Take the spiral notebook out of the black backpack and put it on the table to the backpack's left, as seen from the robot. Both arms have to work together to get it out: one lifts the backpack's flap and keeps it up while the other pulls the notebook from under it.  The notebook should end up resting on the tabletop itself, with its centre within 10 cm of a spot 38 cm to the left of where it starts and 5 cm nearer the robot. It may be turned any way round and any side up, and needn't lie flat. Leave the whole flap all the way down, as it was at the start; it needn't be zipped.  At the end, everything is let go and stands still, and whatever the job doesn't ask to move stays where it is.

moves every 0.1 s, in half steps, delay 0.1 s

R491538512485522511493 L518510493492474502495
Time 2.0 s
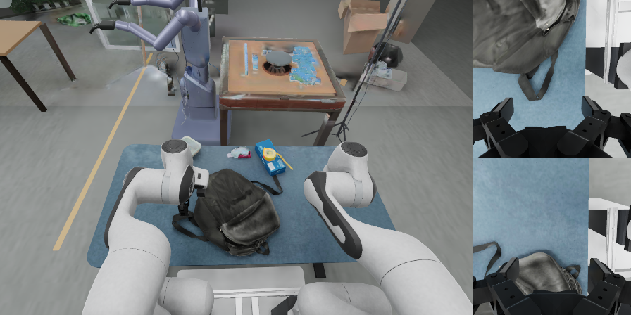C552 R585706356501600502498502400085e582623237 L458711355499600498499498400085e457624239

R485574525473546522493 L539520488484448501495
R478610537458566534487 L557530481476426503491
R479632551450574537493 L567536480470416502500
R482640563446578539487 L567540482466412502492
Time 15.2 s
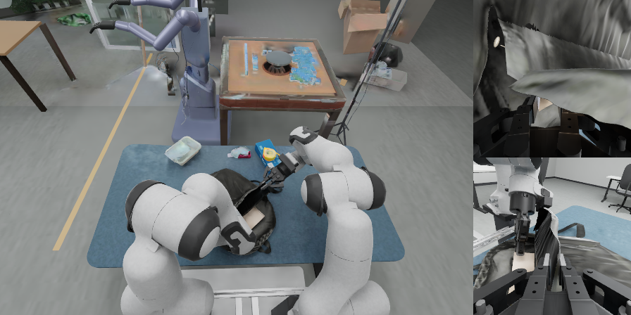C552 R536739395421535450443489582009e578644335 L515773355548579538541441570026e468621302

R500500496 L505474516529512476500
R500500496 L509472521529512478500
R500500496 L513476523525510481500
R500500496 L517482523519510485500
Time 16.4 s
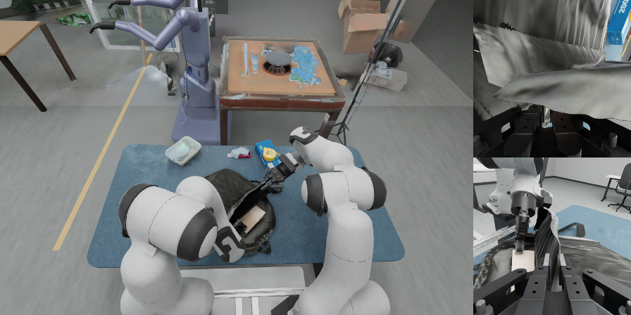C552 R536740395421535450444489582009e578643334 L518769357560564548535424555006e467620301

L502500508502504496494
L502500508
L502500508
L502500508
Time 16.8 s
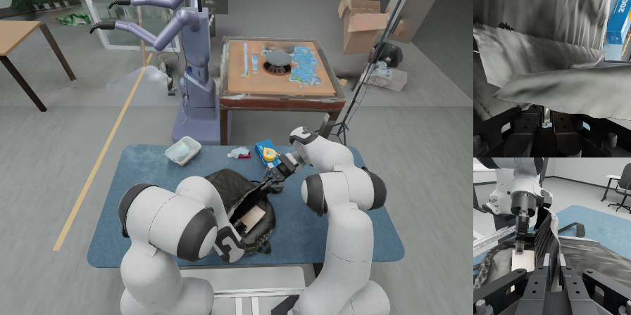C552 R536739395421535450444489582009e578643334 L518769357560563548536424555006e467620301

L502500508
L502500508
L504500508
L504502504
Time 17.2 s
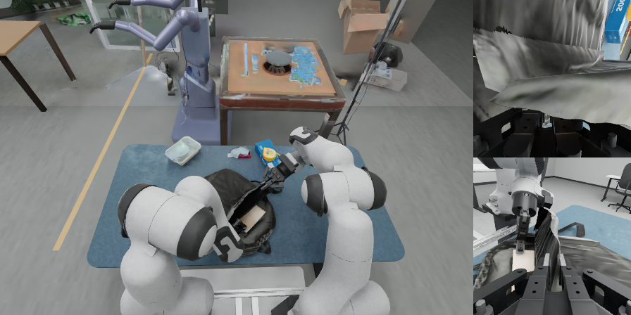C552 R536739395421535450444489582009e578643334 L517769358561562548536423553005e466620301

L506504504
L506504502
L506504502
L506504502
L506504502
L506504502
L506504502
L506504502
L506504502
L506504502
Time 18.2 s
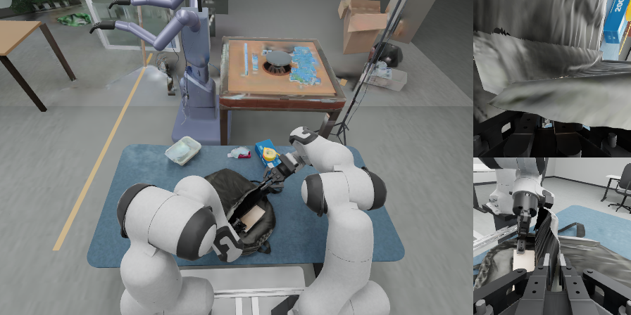C552 R536739395421535450444489582009e578643334 L517769358562562548536423553005e466620301

L506504500
L506504500
L506504500
L506504500
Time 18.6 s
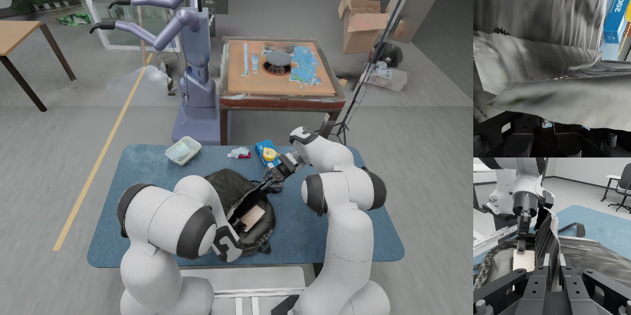C552 R536739395421535450444489582009e578643334 L517769358562562548535423553005e466620302

L504504500
L504504500
L504504500
L504504500
L504504500
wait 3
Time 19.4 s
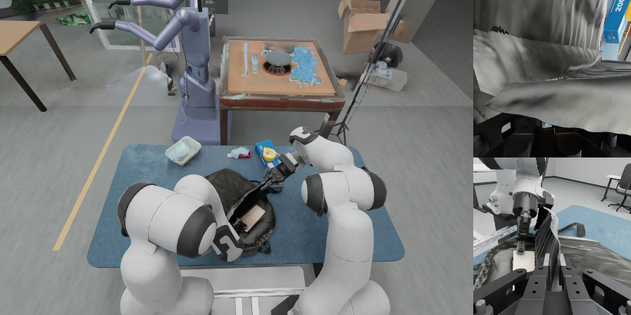C552 R536739395421535450444489582009e578643334 L518769359562562548535423554005e466621302

hold
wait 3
R500502502 L501502476504514494495
R498506504 L505502456509528486495
R496506506 L508500436511540479495
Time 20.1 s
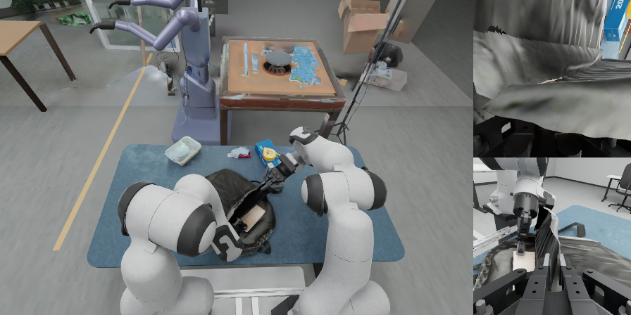C552 R536739395421535450443489582009e579643334 L518769358564561546536422552005e465621303

R496506508 L508496422511544475495
R495506510 L511484414508546472495
R499508512e482510507 L509478406504546472496
R501508514e480510507 L508466402494544472496
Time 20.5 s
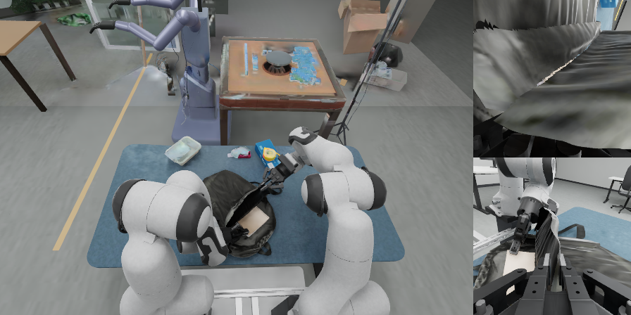C552 R535739393422534448442489581009e578643334 L520768351580550533535416542004e461623308

R503512518 L508454400486542471496
R505514524504506498491 L505460420489530481496
R506518530506508498491 L502452430485524481496
R508520535506510498490 L502446436483520481497
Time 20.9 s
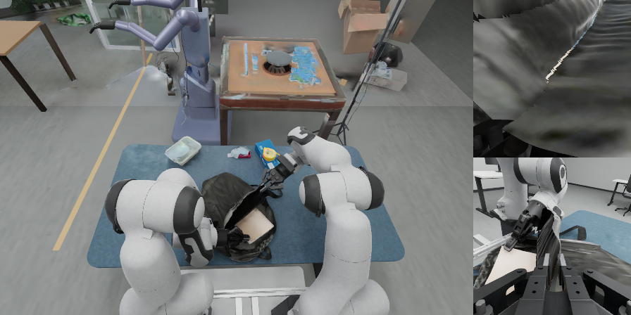C552 R534738391423532445440491579010e577643334 L521765343590540515531415542003e457624311

R508522535508510496490 L502440438481518481497
R508524537508510496490e473516510 L499450446487514487497
R508524539508510496490e471516510 L499450448487512489497
R508526539508510496490 L499450450485512489497
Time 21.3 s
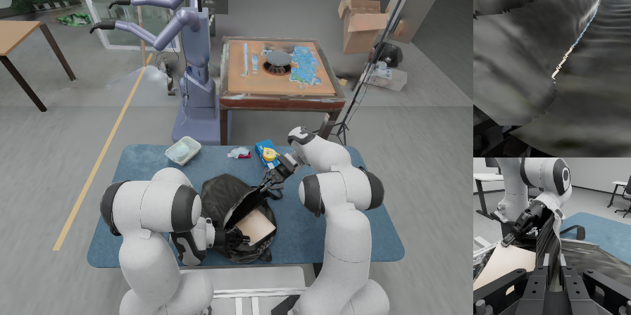C552 R534737391422531445440491580010e576643334 L521760340594533507527416547003e456624310

R508528539510510497490 L499450452485510489497
R508530539510508497490 L499452454485510489497
R508530539510508497490 L501452454486510491496
R508532539510508497490 L501452454486510491496
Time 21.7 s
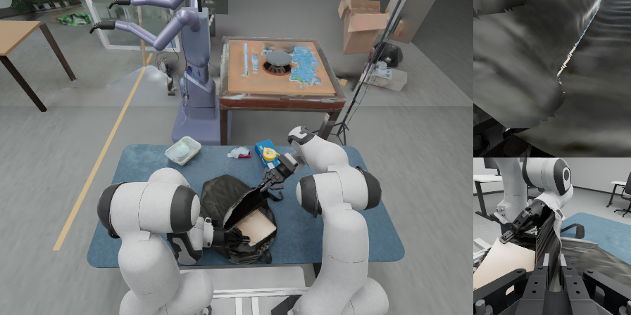C552 R534736391422531445441492580010e575643334 L521757339596529502524418551004e455623309

R508532539512508497490e471520512 L501452456486508491496
R508532539512508497490e469520512 L500458458488508493496
R508534539512508495490 L500464460492506496496
R506534536512506495490 L500468462494506496496
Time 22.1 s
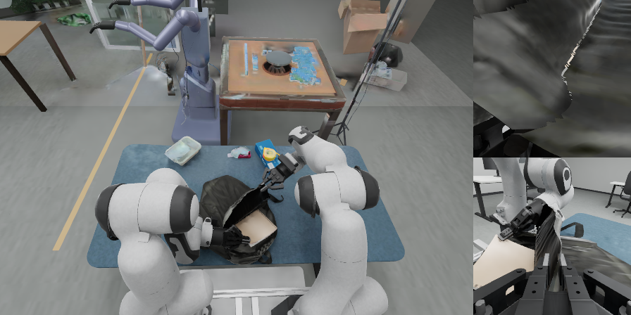C552 R534736391422530446441492581010e573643334 L520755338596526499522419555004e454623309

R508534537512506497490 L500470462496506498496
R508534537512506497490 L500470464496506498496
R508534537512506497490 L500470464496506498496
R508534537512506497490 L500470464496506498496
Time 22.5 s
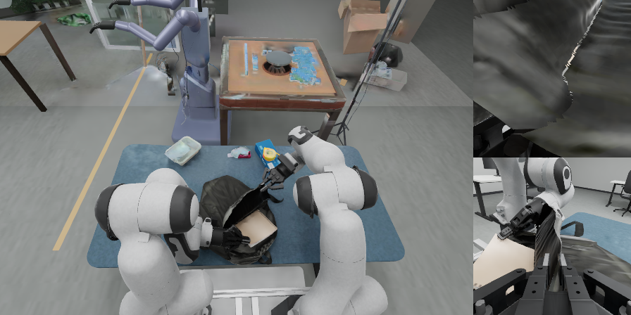C552 R534736391422531446441493581010e572644334 L520755337597526499522420555004e454623309

R508534537512506497490 L500470464496504498496
R508534537512506497490 L500470466498504498496
R508534537512506497490 L499476482498504498496
R508534537512506497490 L500482498498504498496
R508534537512506497490 L499488514
R508534537512506497490 L498492530
R506534534512506497490 L500500538
R504534528510504497490 L499506544498502500496
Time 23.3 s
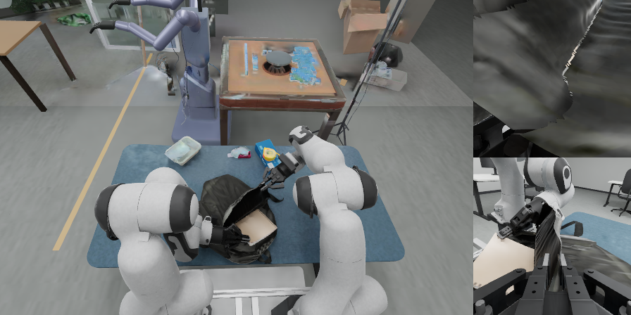C552 R535736392421531447443491581011e572644334 L520754339597526497523420555004e454623309

R501534524508502496490 L500506538
R499534518506502496490 L500506538500498502496
R497534516504500496490 L500506538
R497534512 L500506538500498506496
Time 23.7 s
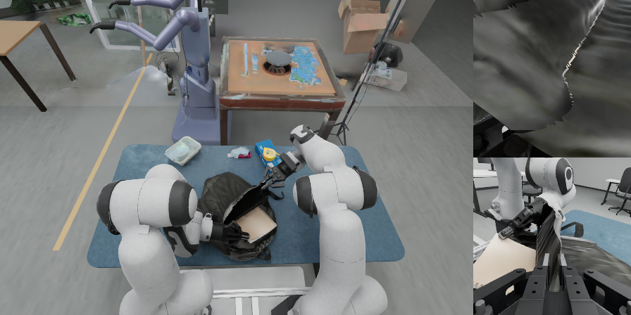C552 R536736394420533449443490582011e572644334 L520756342597526496524420555004e453625313

R495532512 L500502534
R495532510 L500502536502498506495
R496532508 L500502538502496506495
R496532506 L500502540502496506495
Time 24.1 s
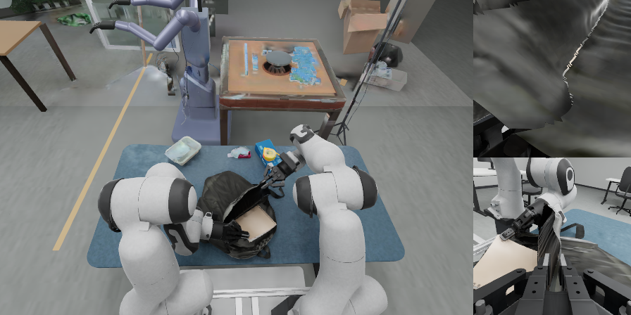C552 R536736395420533449443489582010e572644334 L520758344596527496525420555005e452626315

R496532506 L502502542502496508495
R496532504 L502500538502496506495
R496530504 L502496536502496506495
R494530504 L502494532502496504495
